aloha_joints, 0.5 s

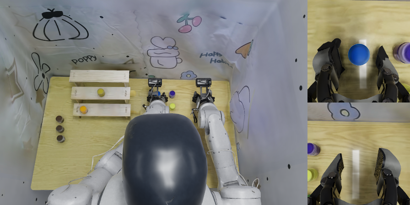R joints -76 -74 78 -102 -78 15 54, 524 -237 110, 76 -1 -64, 0 -100 1, 55. L joints 52 -105 -54 -50 76 35 -33, 558 -20 22, 70 -2 -71, -2 -100 0, 55. Camera 28 10 1288, 36 -1 -93, -1 -100 0
[0.913, -1.824, -0.936, -0.873, 1.320, 0.606, -0.578, 0.45, -1.328, -1.292, 1.354, -1.781, -1.356, 0.268, 0.934, 0.45]

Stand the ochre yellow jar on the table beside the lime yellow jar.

[1.006, -1.692, -0.853, -1.253, 1.415, 0.688, -0.847, 0.46, -1.328, -1.292, 1.354, -1.781, -1.356, 0.268, 0.934, 0.45]
